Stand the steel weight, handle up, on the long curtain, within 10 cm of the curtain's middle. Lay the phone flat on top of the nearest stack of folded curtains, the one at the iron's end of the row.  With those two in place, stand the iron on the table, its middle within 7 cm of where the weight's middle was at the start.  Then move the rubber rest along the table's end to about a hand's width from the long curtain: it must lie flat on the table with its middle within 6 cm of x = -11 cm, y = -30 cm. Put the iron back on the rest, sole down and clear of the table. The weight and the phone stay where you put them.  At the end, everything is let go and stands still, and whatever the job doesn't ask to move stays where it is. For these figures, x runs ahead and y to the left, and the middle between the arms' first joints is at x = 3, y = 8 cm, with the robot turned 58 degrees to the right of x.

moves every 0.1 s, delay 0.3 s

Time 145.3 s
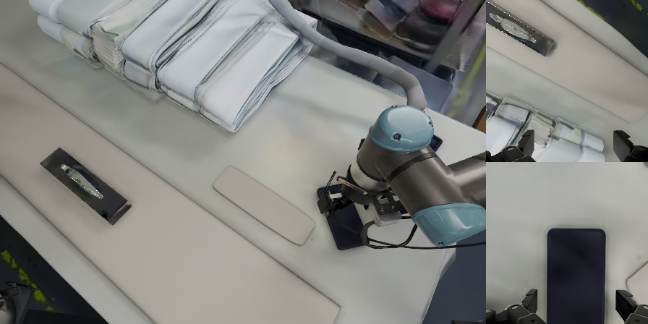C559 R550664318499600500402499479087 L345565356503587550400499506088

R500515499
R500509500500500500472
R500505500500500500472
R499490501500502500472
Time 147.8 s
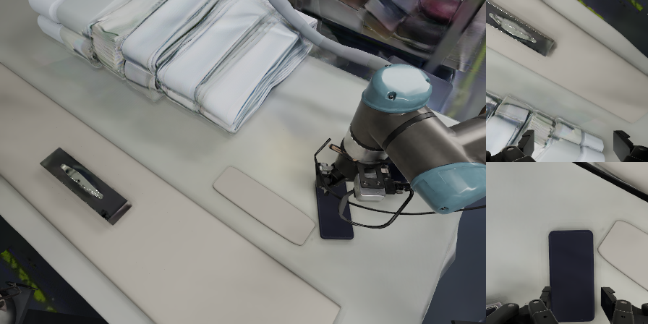C559 R545650324500600500400500506059 L345565356503587550400499506088

R501521499500499500505
R501523499
R501521499
R501522499
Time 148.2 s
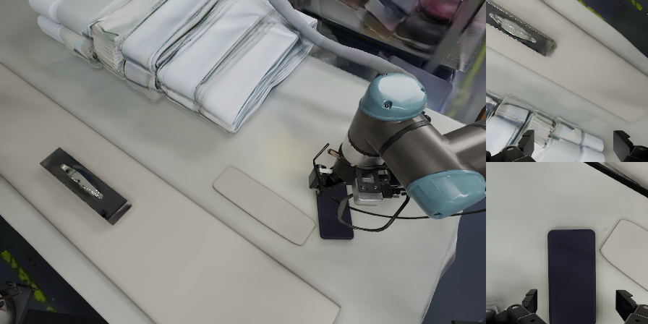C559 R545654324500600500400500505087 L345565356503587550400499506088

R501522498
R502524498500499500500
R502521498
R502522499
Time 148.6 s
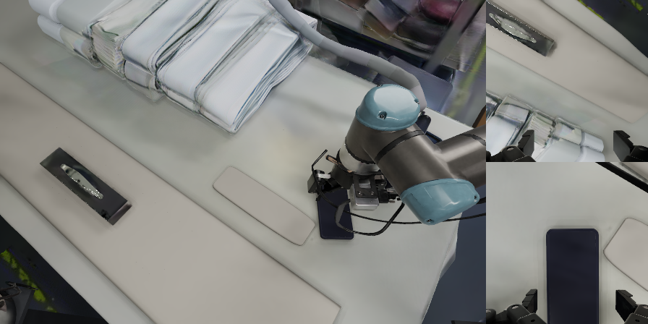C559 R545659324500600500400500505087 L345565356503587550400499506088

R501522499
R501519499
R501520499
R501521499
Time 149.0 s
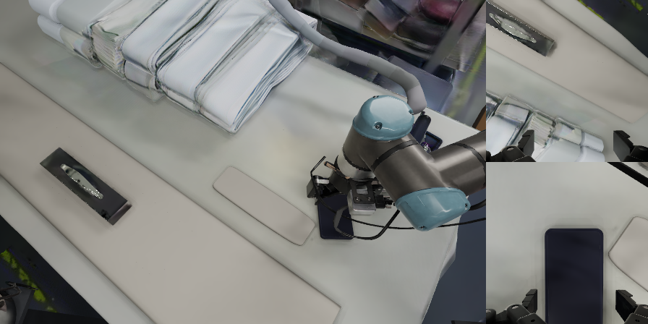C559 R546664324500600500400500504087 L345565356503587550400499506088

R501518499
R501514499
R501510499499500500472
R501506500499500500472
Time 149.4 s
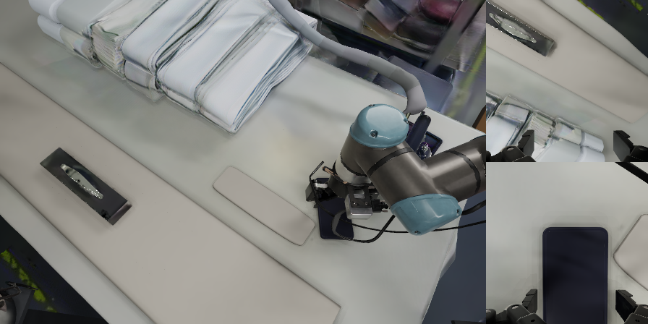C559 R546669324500600500400500504087 L345565356503587550400499506088

R501504500499500500472
R501502500
R501501500500500500481
R501501500500500500483
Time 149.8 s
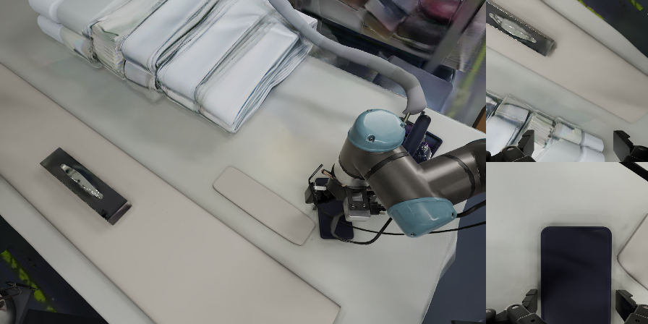C559 R546672323500600500400500504083 L345565356503587550400499506088

R501501500500500500483
R500501499500500500483
R500501499
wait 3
R499489497500502500490
R498477496500504500490
R493460491500511500490
R488447487500517500490
R485442484500521500490
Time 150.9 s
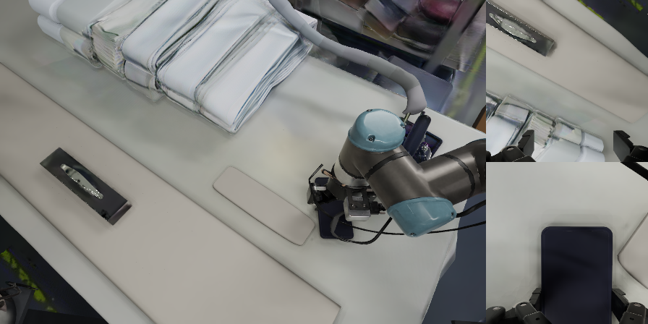C559 R546671323500600500400500504077 L345565356503587550400499506088

R484441482500523500490
R488455486500518500490
R492469490500513500490
R495482495500507500490
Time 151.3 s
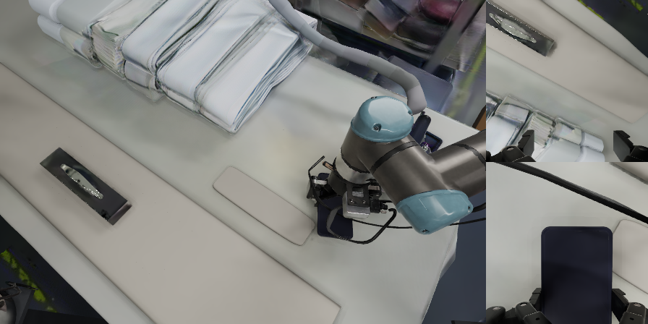C559 R544660321500600500401500516077 L345565356503587550400499506088

R498490497500504500490
R499495499
R499497500
hold
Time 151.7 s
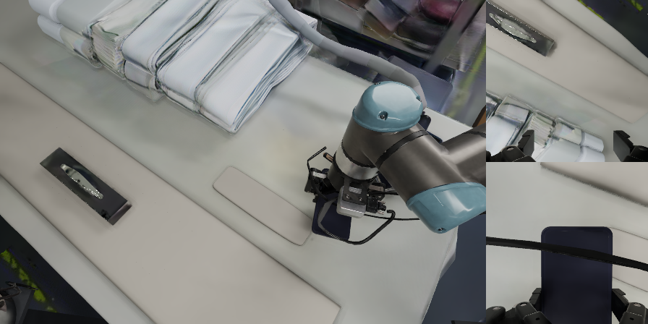C559 R541651318500600500404500528077 L345565356503587550400499506088

hold
hold
hold
hold
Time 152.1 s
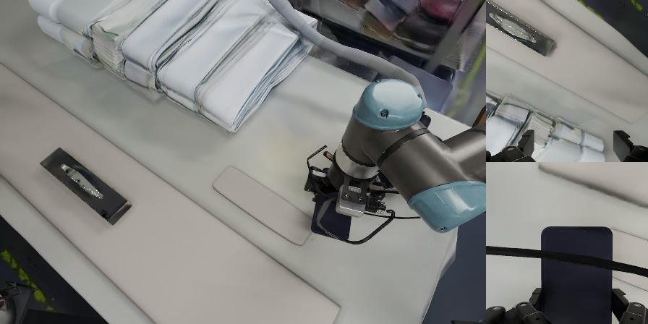C559 R541651318500600500404500529077 L345565356503587550400499506088

R499500502
R495497509
R489492519500501500490
R482487532500503500490
R474481545500504500490
R467476558500506500490
R459472569500506500490
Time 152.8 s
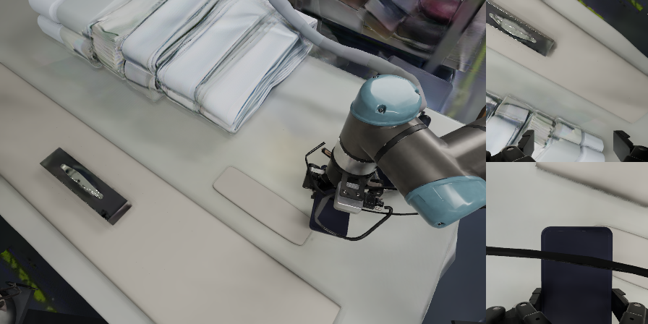C559 R540650320500600500404500529077 L345565356503587550400499506088

R453470578500507499490
R448468585500508499490
R443469589500509499490
R441470592500509500490
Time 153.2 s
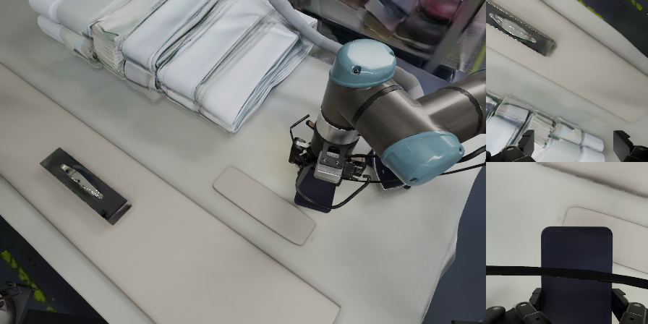C559 R531643335499600500406499534077 L345565356503587550400499506088

R438472592500510500490
R438475590499510500490
R438478586499510500490
R439482581499510500490
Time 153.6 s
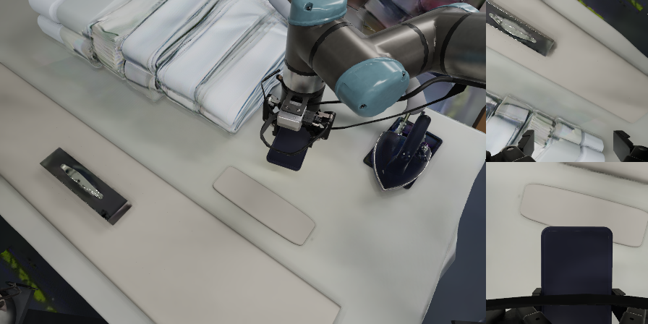C559 R519636354500600500408500540077 L345565356503587550400499506088

R441486574500510500490
R444490567500510500490
R448494560500509500490
R453497552500509500490
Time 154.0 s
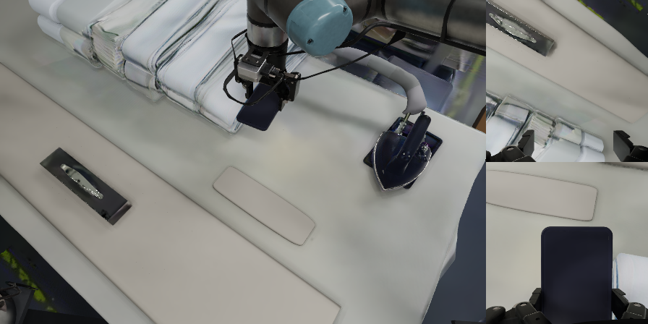C559 R504630376500600500412500547077 L345565356503587550400499506088

R459500544500508500490
R465502536500507500490
R471503529500506500490
R477503522499505500490
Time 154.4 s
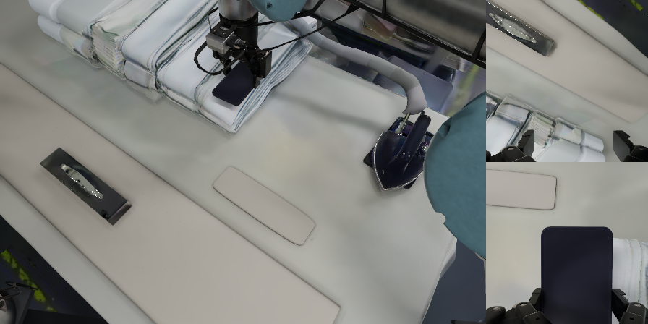C559 R491628391500600500416500554077 L345565356503587550400499506088

R484503515499503500490
R490503509
R495503505
R497502502
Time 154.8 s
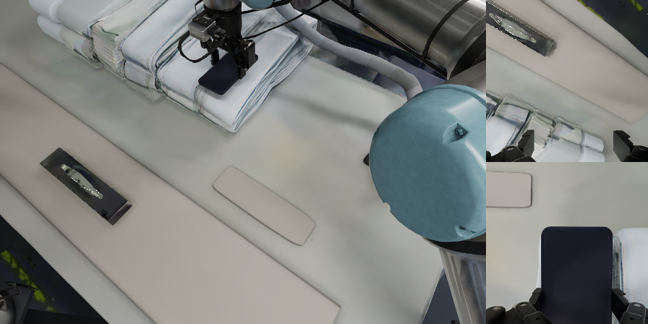C559 R483628399500600500419500558077 L345565356503587550400499506088

R499502501
hold
hold
hold
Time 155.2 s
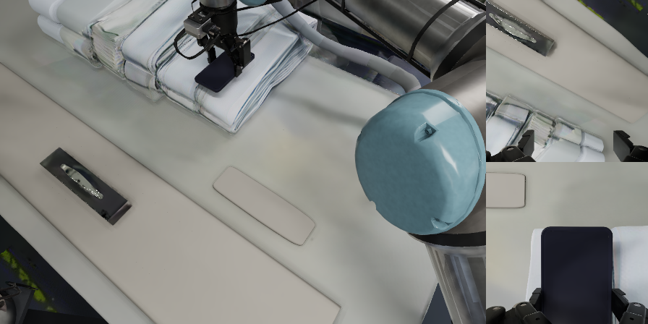C559 R481628400499600500419500559077 L345565356503587550400499506088

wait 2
R500505499
R500509499
R500513500
R500515500
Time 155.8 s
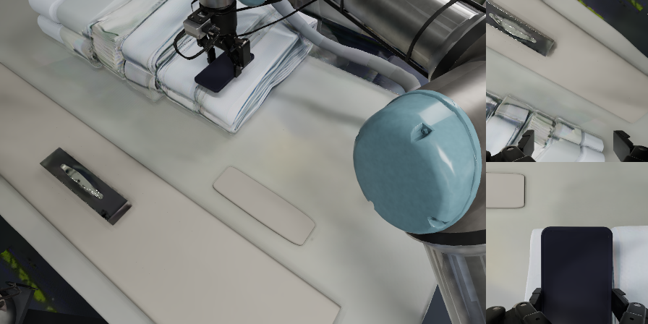C559 R481629400500600499420500559077 L345565356503587550400499506088

R500515500
R500515500
R500511500501500500514
R500506500501500500510
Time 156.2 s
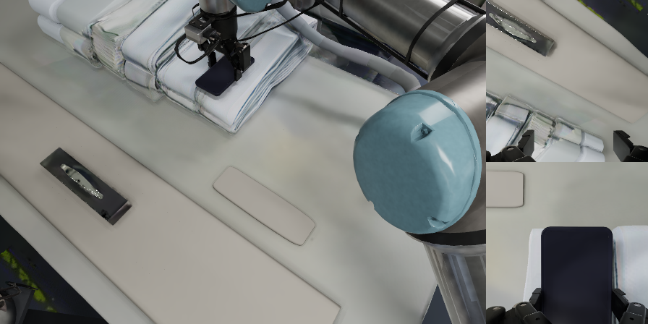C559 R481632400500600499420500559077 L345565356503587550400499506088

R500503500501500499510
R500499500501500499510
R500489500500500500510
R500481500
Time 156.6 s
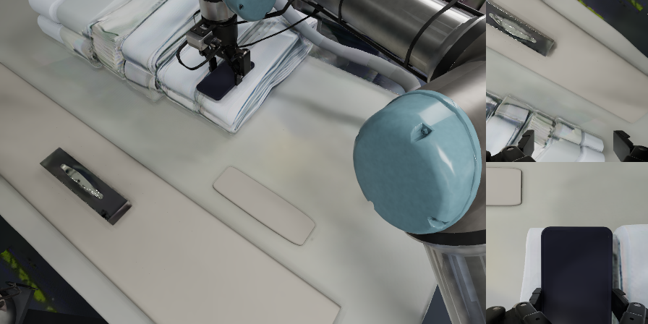C559 R481635400500600499420500559077 L345565356503587550400499506088

R500470501
R500463501
R500468501
R501477501
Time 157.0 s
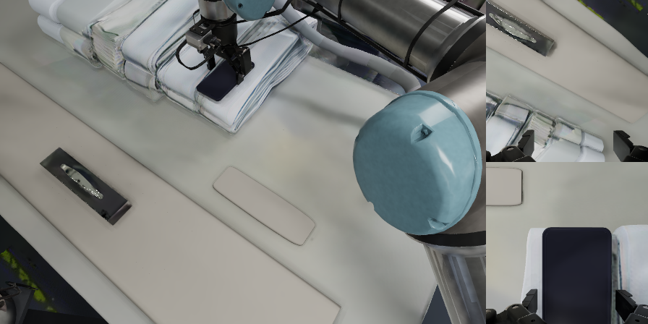C559 R481634400500600500420500559087 L345565356503587550400499506088

R501486501
R501492500
R501495500
R500497500
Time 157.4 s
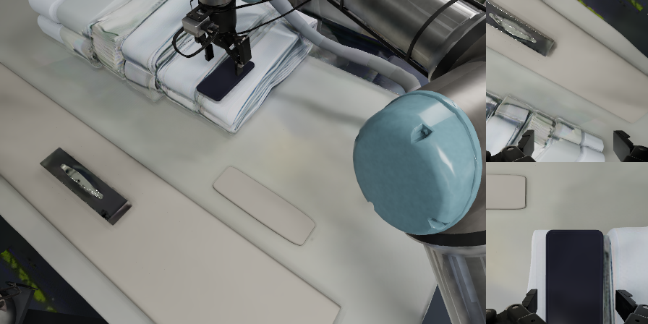C559 R481627400500600499420500559087 L345565356503587550400499506088

R500497501
R500498501
hold
hold
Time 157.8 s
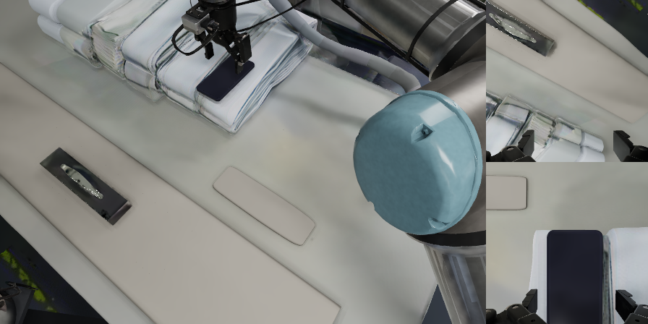C559 R481626400500600499420500559087 L345565356503587550400499506088

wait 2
R503501501
R512500503
R527499506
R545497509
R564496511
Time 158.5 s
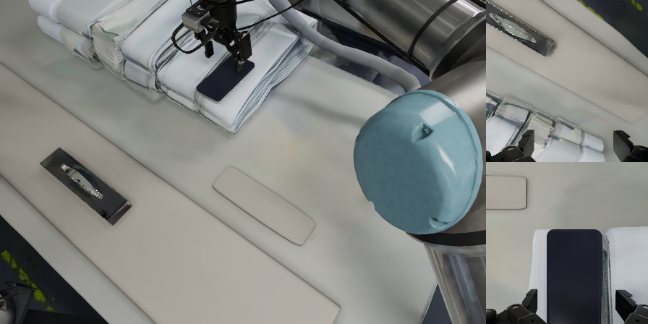C559 R481625400500600499419500559087 L345565356503587550400499506088

R582495511
R598496508500499500500
R612497502
R624500494
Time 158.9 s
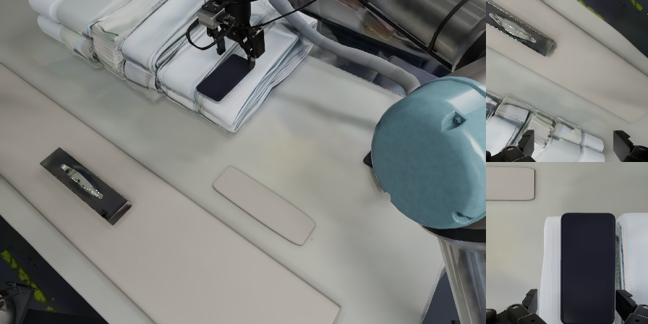C559 R491624403500600499419500559087 L345565356503587550400499506088

R631503483
R602504483
R604507473500499500500
R605511463
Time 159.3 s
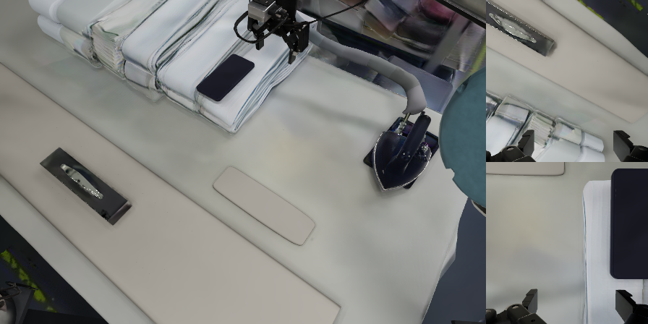C559 R517623404500600499419500559087 L345565356503587550400499506088

R613515451500498500500
R616520439
R588517449
R583520443
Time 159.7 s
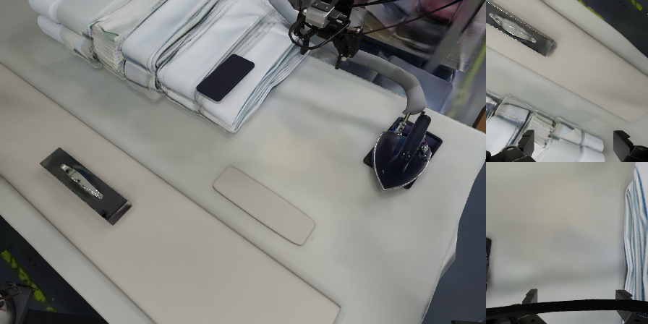C559 R543625398500600499419500558087 L345565356503587550400499506088

R577522438
R576526431
R572528427500499499500
R563528428
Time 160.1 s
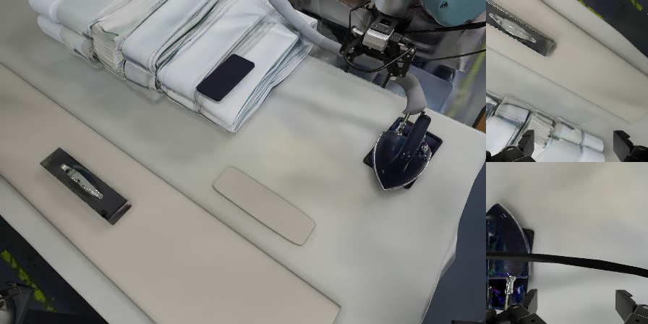C559 R570629384499600500418500557087 L345565356503587550400499506088

R552527435
R540523445
R528518459
R517512473
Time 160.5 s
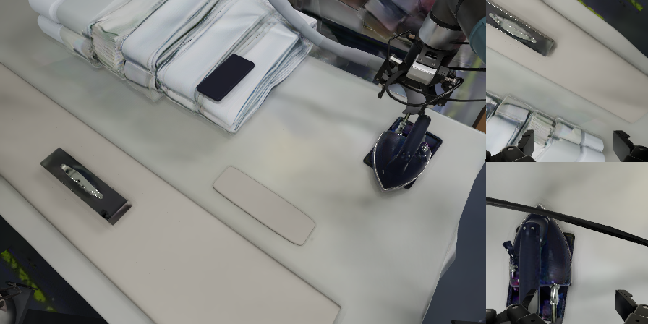C559 R585635369500600500418500557087 L345565356503587550400499506088

R509507484
R505504492
R502502496
R501502498
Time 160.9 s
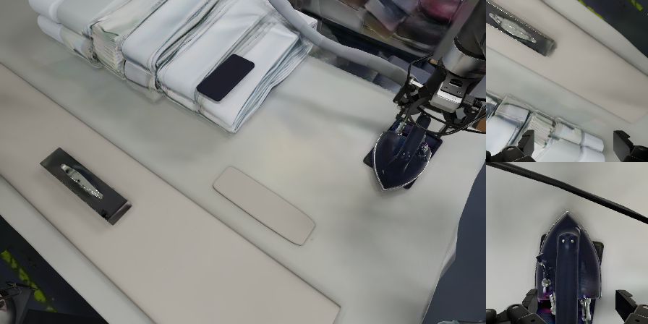C559 R593639358500600500418500557087 L345565356503587550400499506088

hold
hold
hold
hold
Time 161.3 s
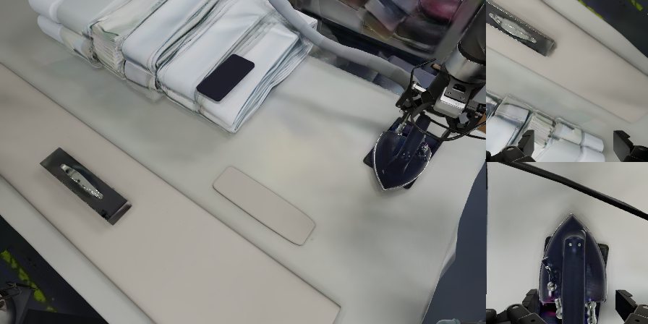C559 R594640357500600500418500557087 L345565356503587550400499506088

hold
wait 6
R500505499500499501469
R499511499500499501469
R499516499500499501469
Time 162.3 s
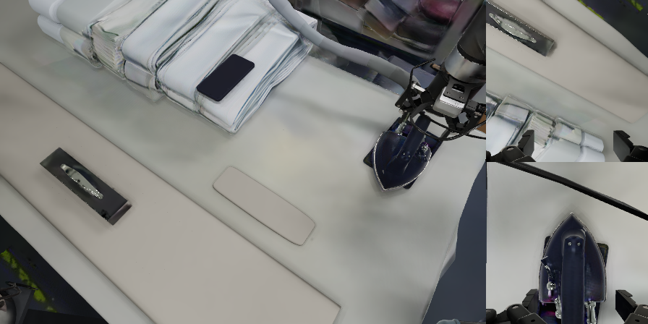C559 R594640357500600500418500557087 L345565356503587550400499506088

R499520498
R499522499500499500477
R500523499500499500492
R500523499
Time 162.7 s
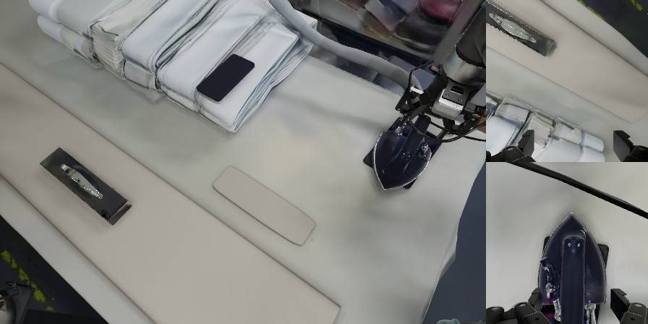C559 R593642357500600500417500556071 L345565356503587550400499506088

R500523499
R500518499
R500514499
R500510499
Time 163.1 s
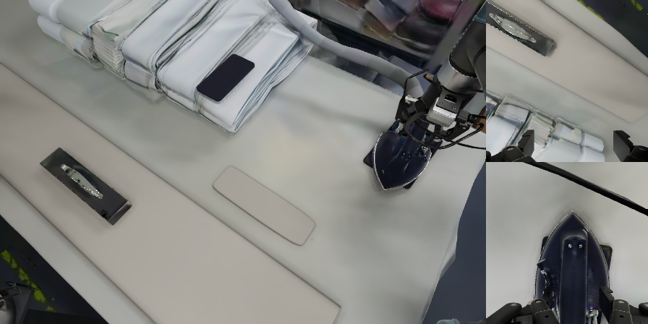C559 R593647357500600500417500556056 L345565356503587550400499506088

R500506499500500500460
R500503499500500500460
R500492499500500500460
R500481499
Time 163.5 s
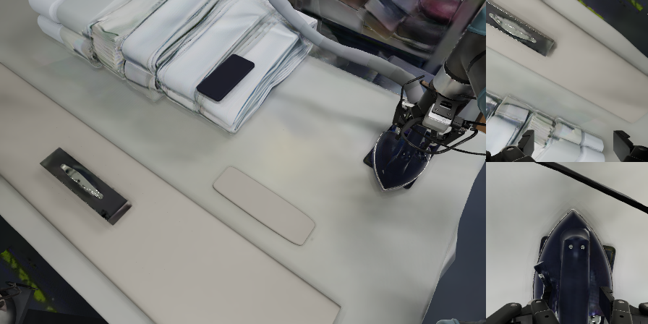C559 R593650357500600500417500555056 L345565356503587550400499506088

R500469499500500500460
R500459501501500500466
R500464502501500500468
R500473502501500500467
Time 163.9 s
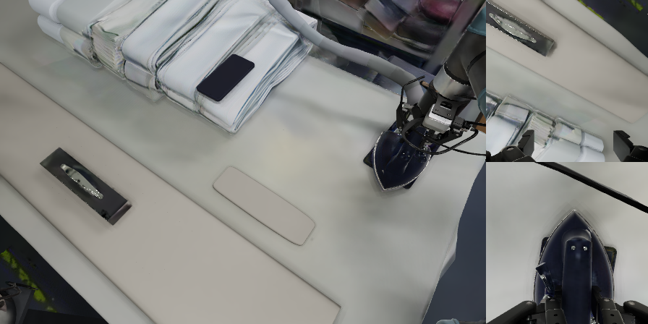C559 R593650356500600499417500555033 L345565356503587550400499506088

R500483502501500500468
R500490502
R500494502
R500496502
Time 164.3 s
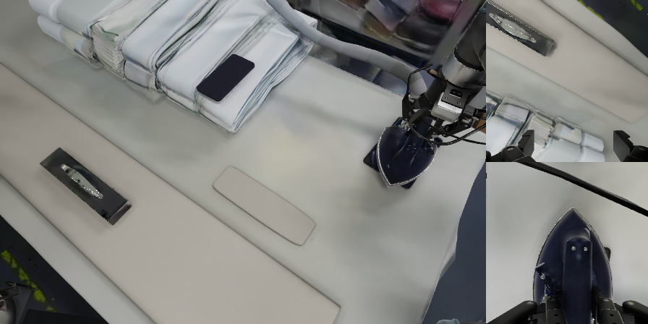C559 R593642356500600499417500555032 L345565356503587550400499506088

R500498501
hold
hold
hold
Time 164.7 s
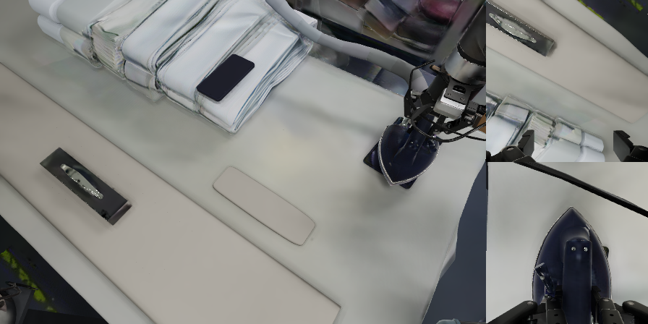C559 R593640356500600500417500555032 L345565356503587550400499506088

hold
R494502509
R475503531500501500490
R448507559500502500490
R420512581500503500490
R403518587500504500490
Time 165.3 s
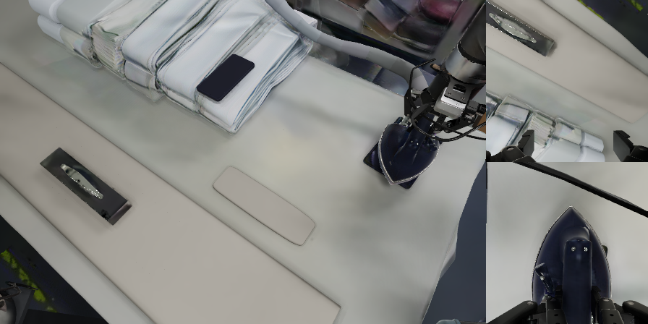C559 R593640357500600500417500555032 L345565356503587550400499506088

R420517567500503500490
R431517550
R455513529
R473508517
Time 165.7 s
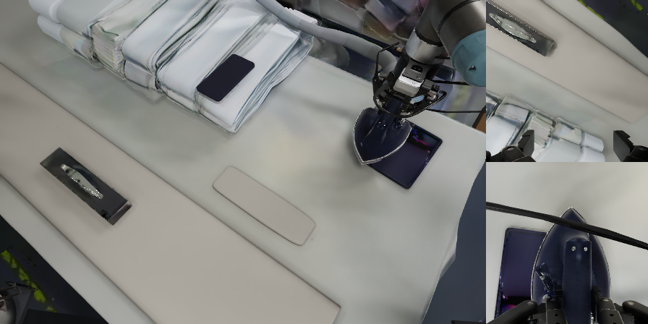C559 R577642374500600500418499557032 L345565356503587550400499506088

R485505508
R493503504
R497502501
R498501500
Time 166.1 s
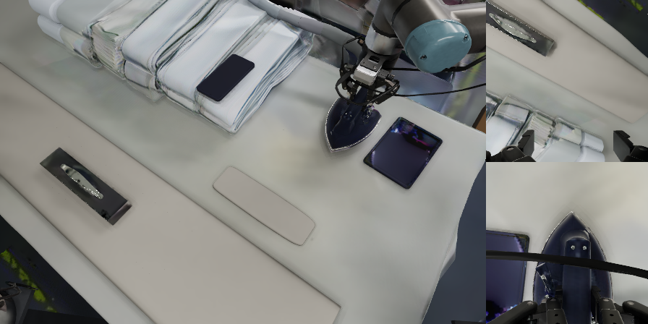C559 R564645383499600501419499558032 L345565356503587550400499506088

hold
hold
hold
hold
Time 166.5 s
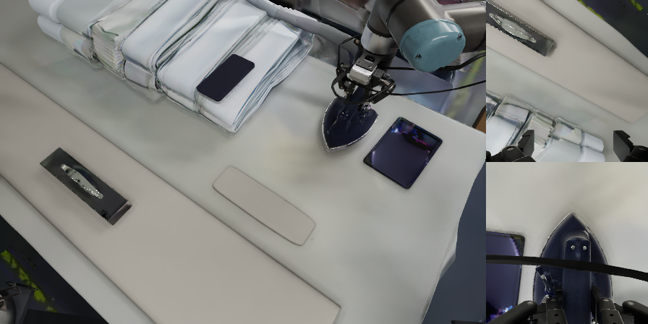C559 R563645384500600500419499558032 L345565356503587550400499506088

hold
R501505500
R501509500
R501514500
R501517500
R501518500
R501518500
R501514500499501499522
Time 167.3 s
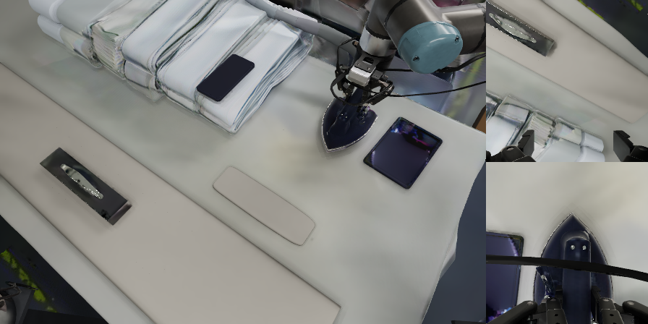C559 R563647384500600500419500558032 L345565356503587550400499506088

R501510499499501499522
R501507498499501499522
R501504498499500500522
R500491498499500500529
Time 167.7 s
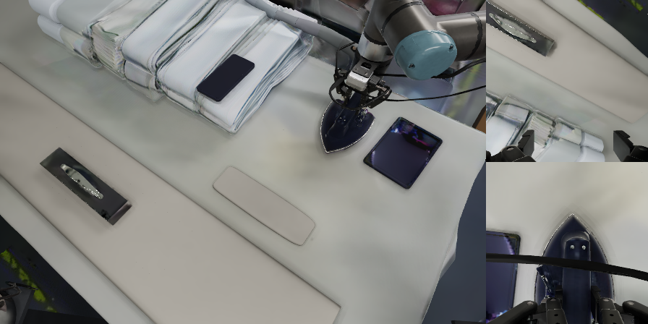C559 R563650384500600501419499558032 L345565356503587550400499506088

R501478498499500500515
R507461499499501500508
R514446500500502500508
R526440501500504500500
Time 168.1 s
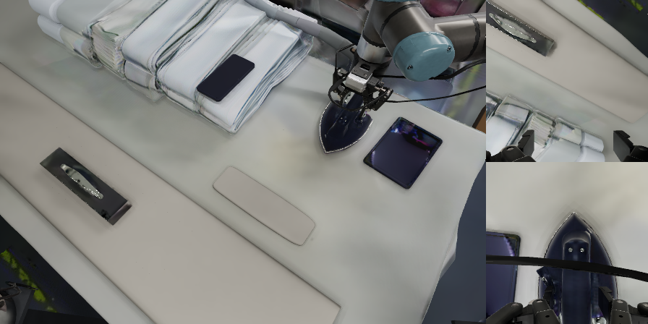C559 R563650384500600499419500559054 L345565356503587550400499506088

R537437501500506500500
R542440501500506500500
R544444501500507500500
R534458501500505500500
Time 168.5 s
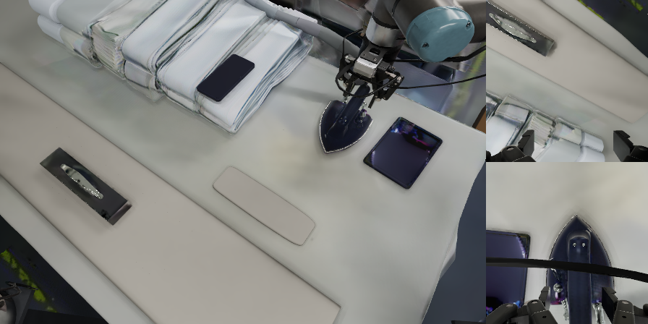C559 R566640384500600499420501560062 L345565356503587550400499506088

R523472500500503500500
R513484500
R507492500
R504496500
